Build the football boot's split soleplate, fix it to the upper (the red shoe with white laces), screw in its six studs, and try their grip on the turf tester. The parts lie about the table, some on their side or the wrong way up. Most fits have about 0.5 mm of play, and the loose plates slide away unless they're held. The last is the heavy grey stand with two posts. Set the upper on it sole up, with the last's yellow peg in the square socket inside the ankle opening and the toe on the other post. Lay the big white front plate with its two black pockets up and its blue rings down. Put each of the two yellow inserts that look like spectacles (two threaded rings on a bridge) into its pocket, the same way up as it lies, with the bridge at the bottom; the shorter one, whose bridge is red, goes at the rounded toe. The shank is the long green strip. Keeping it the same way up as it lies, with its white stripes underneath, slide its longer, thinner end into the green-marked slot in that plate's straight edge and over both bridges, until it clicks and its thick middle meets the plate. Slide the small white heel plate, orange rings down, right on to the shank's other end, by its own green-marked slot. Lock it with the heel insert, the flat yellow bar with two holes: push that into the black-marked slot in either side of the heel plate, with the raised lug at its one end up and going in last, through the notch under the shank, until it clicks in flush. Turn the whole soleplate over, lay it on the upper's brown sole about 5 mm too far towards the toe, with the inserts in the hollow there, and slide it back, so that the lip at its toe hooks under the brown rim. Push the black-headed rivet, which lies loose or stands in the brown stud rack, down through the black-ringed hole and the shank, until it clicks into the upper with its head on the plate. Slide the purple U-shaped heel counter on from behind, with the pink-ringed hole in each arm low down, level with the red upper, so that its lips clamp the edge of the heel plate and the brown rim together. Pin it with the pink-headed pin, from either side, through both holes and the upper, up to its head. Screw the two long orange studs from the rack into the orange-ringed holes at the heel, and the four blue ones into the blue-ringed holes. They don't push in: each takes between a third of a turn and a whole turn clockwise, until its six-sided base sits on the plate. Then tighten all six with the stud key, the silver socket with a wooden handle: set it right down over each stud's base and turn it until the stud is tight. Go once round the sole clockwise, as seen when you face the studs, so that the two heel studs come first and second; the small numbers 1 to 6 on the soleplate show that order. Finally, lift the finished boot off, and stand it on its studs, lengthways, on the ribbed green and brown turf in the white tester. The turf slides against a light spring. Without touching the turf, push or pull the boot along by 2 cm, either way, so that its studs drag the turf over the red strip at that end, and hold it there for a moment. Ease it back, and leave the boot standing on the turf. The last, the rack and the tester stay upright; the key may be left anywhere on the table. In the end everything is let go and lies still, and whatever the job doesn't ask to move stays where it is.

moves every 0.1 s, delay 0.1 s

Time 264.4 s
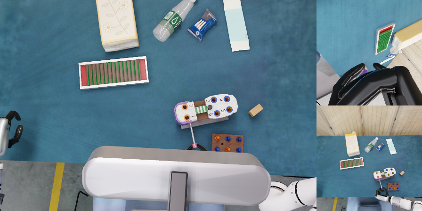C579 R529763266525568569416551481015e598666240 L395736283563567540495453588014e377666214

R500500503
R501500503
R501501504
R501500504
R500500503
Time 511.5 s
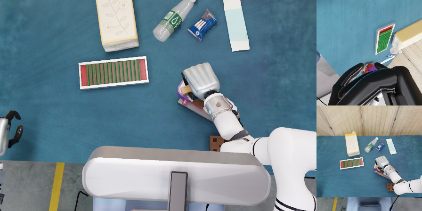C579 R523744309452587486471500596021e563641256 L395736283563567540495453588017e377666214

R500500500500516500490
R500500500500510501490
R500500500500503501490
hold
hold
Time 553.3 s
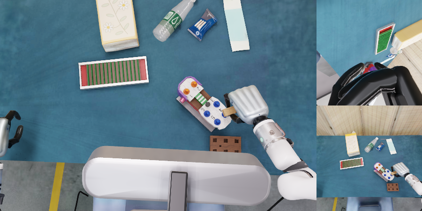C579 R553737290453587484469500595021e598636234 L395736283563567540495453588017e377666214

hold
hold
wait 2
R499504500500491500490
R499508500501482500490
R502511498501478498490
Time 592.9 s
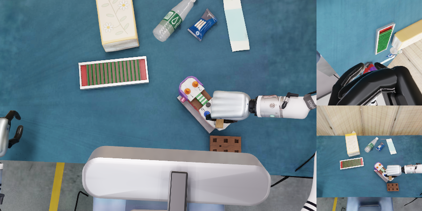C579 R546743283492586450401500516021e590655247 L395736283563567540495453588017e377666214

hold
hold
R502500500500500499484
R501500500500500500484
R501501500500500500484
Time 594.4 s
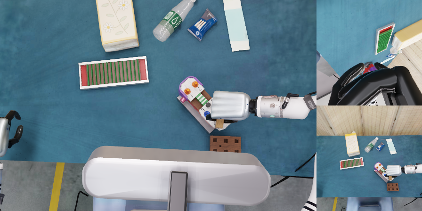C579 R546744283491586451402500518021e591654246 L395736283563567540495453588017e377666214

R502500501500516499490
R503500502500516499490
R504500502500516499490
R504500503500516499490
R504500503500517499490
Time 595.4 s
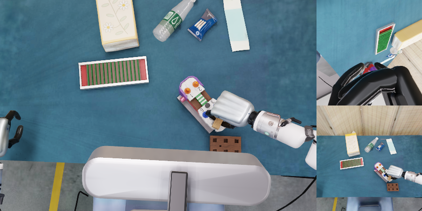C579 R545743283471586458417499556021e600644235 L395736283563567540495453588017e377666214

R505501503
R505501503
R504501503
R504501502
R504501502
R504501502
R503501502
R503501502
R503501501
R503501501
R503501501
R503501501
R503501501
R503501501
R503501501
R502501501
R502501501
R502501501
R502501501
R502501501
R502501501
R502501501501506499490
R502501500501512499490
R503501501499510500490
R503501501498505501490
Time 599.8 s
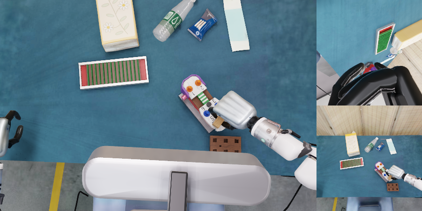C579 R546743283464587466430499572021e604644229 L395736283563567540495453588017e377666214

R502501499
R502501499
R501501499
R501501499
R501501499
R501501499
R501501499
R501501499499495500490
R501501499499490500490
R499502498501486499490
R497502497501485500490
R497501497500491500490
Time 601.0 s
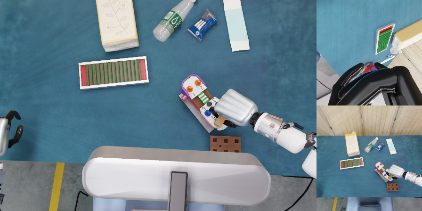C579 R547743284468586461423500563021e602643232 L395736283563567540495453588017e377666214

R497501497500496500490
R496496497
R497490497
R496482497
R495477496
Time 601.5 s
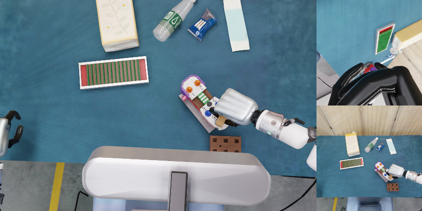C579 R548742284471587460420501560021e601642234 L395736283563567540495453588017e377666214

R488482503501490501490
R481488510501482502490
R480493505501485503490
R481495501500486503490
R483495502499486502490
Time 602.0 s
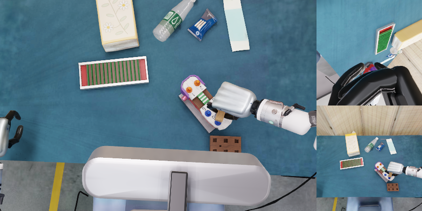C579 R546737288478587457413501549021e596639238 L395736283563567540495453588017e377666214

R481493503500485502490
R483495497500488503490
R486498497500491503490
R486500497499491503490
R486500498499490502490
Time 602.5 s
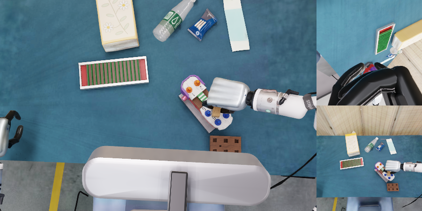C579 R543736291485588454406502534021e591644244 L395736283563567540495453588017e377666214

R486500497498490502490
R487500496498491503490
R488499494499494503490
R491498492499496502490
R492497493499498502490
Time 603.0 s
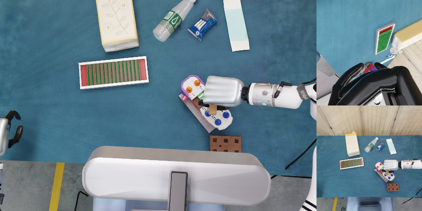C579 R541737293490587453403501523021e587650248 L395736283563567540495453588017e377666214

R494496495
R493496495499498502490
R493496495499498502490
R495497496
R497498497
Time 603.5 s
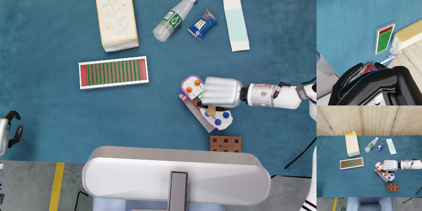C579 R539737292490587452403501522021e587650248 L395736283563567540495453588017e377666214

R498499498
hold
hold
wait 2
R501504501501503500490
R502508500503505499490
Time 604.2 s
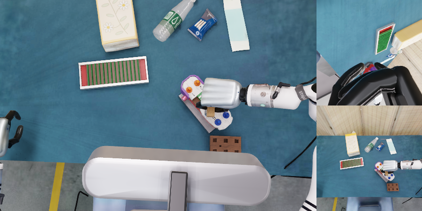C579 R539737291489587452402500522021e587649248 L395736283563567540495453588017e377666214

R504510500503507499490
R504508501502508499490
R504505501501505500490
R502504501
R501506501
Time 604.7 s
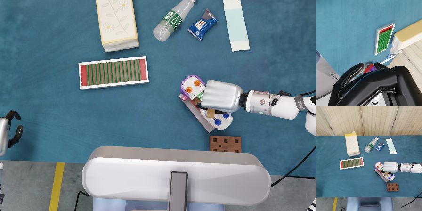C579 R540740291486589457405500530021e590648246 L395736283563567540495453588017e377666214

R499505499500500500508
R499502499
hold
hold
hold
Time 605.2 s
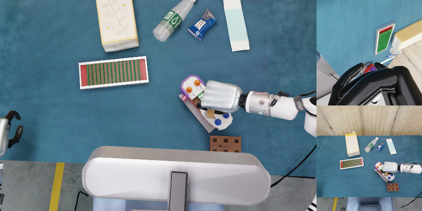C579 R540742291486589457405500530021e590649246 L395736283563567540495453588017e377666214

R500500501500501500514
R500500500500501500512
hold
hold
hold
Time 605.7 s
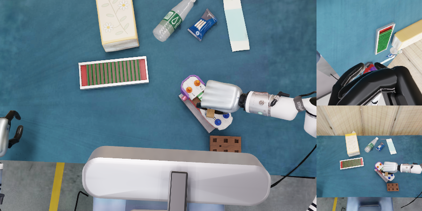C579 R540742291486589457405500531023e590649246 L395736283563567540495453588017e377666214

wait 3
R500502500498495501500
R500504500497491501500
R498507496496488500500
R497507494496488501500
R497505496498492501489
R497503495498497500489
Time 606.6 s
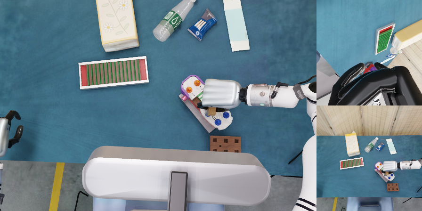C579 R540743292491587452402500518023e586658250 L395736283563567540495453588017e377666214

R499501497
R500501498
R500501498
R500501498
R500501498500499500484
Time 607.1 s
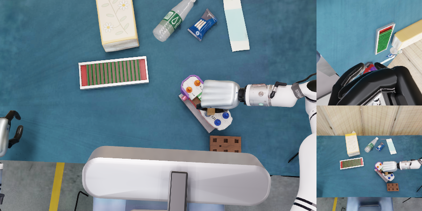C579 R540743292491587451401500517021e585659250 L395736283563567540495453588017e377666214

R500501498500499500484
R500501498500499500484
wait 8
R500500500
R500499500
R500499500499494500490
R500499500499487500490
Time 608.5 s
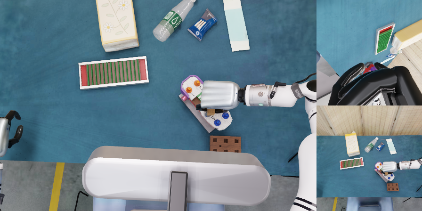C579 R540743292492587451401500515021e584661251 L395736283563567540495453588017e377666214

R498500496502485499490
R497501495502491499490
R499500498500497500490e490519499
Re493516498
Re496511499
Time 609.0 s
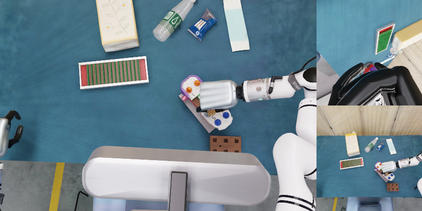C579 R540743291501587452400501501021e577673252 L395736283563567540495453588017e377666214

Re497507499
Re497506499
Re497506499
Re497506499
R500499500
R500498500
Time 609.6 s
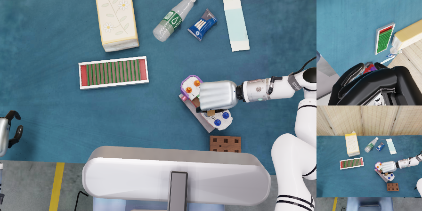C579 R540743291500587451400501501021e577673252 L395736283563567540495453588017e377666214

R500498502500505500490
R499499499500508500490
R501498501501514499490e524442496
R503497503500519499490
R504497506501521499490
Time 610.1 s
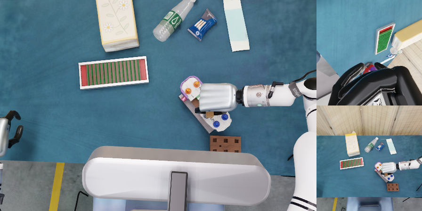C579 R539743290493587451401500513021e584659251 L395736283563567540495453588017e377666214

R504498506501521499490
R504499506500521499490
R504500507500521499490
R504500507501522498490
R505500507500522498490
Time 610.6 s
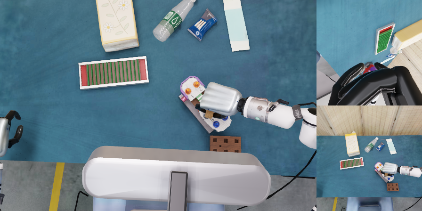C579 R538743289478587456411500545021e592646243 L395736283563567540495453588017e377666214

R505500507499522499490
R505500508500514500508
R505499506499507500500
R505500506
R503500505
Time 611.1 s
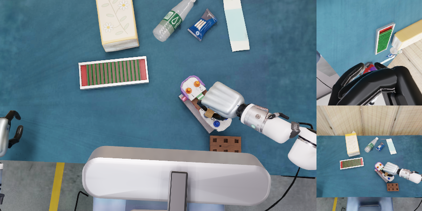C579 R539743290469587461423501563021e598644238 L395736283563567540495453588017e377666214

R503500505
R503500505500501499514
R503500504501501499512
R501500502
hold
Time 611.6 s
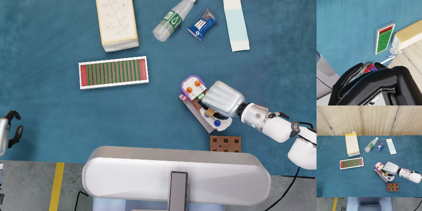C579 R540743290470587462423501564023e598644238 L395736283563567540495453588017e377666214

hold
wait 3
R500501500500495501500
R500502500499489502500
R498503497499485501500
R496503495500485501500
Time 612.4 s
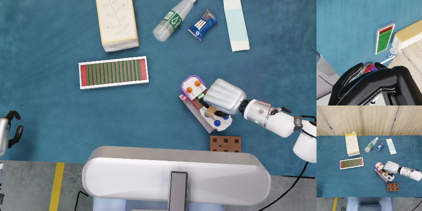C579 R540743292470586460420500560023e596644239 L395736283563567540495453588017e377666214

R497503496500491501489
R498502496500496500489
R498501497499499500495
R499501497
R499501498
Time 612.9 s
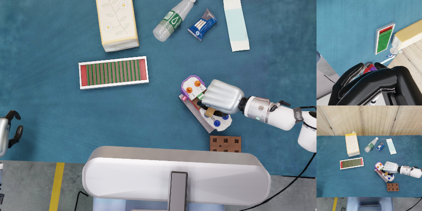C579 R540743291475586456413500550021e593646243 L395736283563567540495453588017e377666214

R500501498
R500501498500499500484
R499501498500499500484
R499501498500500500484
hold
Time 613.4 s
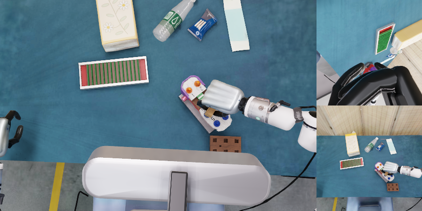C579 R539743291475586456413500549021e593646243 L395736283563567540495453588017e377666214

hold
hold
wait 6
R501500500
R501499500500493500490
R500500500500486500490
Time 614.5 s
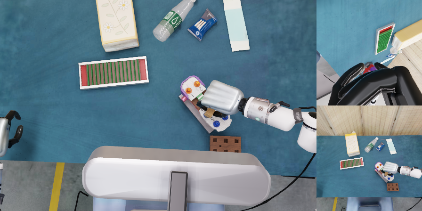C579 R540743291475586456412500548021e593647243 L395736283563567540495453588017e377666214

R497501498500481500490
R496500497500480501490
R497500496500481501490
R497500496500481500490
R497500496499481500490
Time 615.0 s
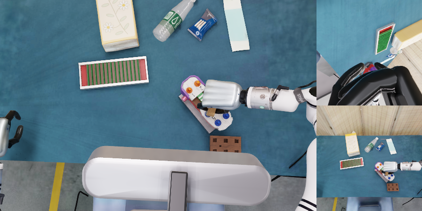C579 R540743291489586451402500521021e586657249 L395736283563567540495453588017e377666214

R496501495499481501490
R495500492502483499490
R495501492502489499490
R497500494500495500490e493511500
R497500495e497507499
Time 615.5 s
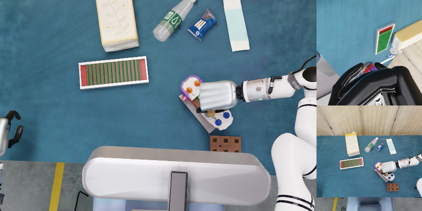C579 R540743291502588452400502499021e577674252 L395736283563567540495453588017e377666214

R498499495
R498499495
R498499496
R498500496
R499500497
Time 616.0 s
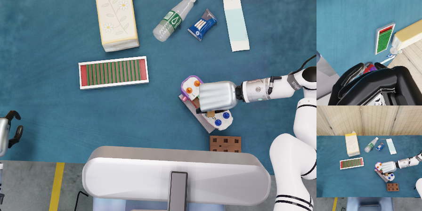C579 R539743290502588452400501498021e576675252 L395736283563567540495453588017e377666214

hold
hold
hold
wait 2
R500499499
R500499500500507500490
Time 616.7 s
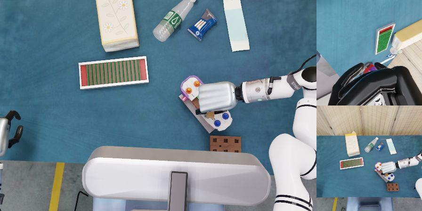C579 R539743290502587451400501497021e577673252 L395736283563567540495453588018e377666214

R500500501500514500490
R503499504502518498490e529435493
R503498504501520497490e523449489
R504499505500519498490
R503499505501518499490
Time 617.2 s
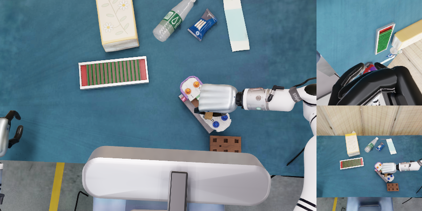C579 R538743289492587451401501517021e585655250 L395736283563567540495453588018e377666214

R504499505501511499508
R504499506501505499500
R503500505
R503500505
R502499505
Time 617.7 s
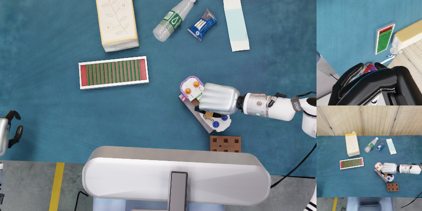C579 R538743289486587453405501531021e589649247 L395736283563567540495453588018e377666214

R502499505501501499514
R502499505501501500512
R501499504
hold
hold
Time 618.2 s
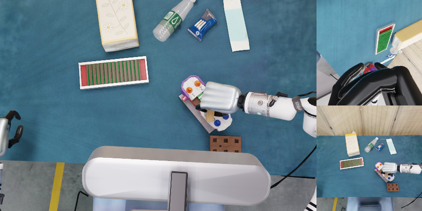C579 R539743290486587453405501532023e589649246 L395736283563567540495453588018e377666214

hold
hold
R500500501500494500500
R501501501499487500500
R500504497498484501500
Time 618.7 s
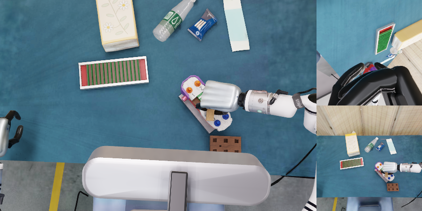C579 R539742291488587453404501527023e588652248 L395736283563567540495453588018e377666214

R499505494498483501500
R499504494498483501500
R499504494498483501500
R498505492499489501489
R498505491498495501489
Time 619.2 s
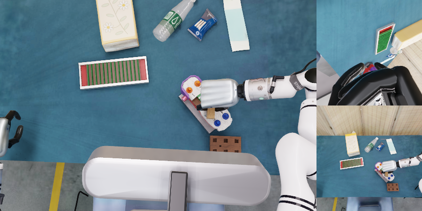C579 R540743292498587451400500504023e578672252 L395736283563567540495453588018e377666214

R501502497498499500495e501498500
R502502498e502496500
R501502498e502495500
R502501499
R502501499498499500484
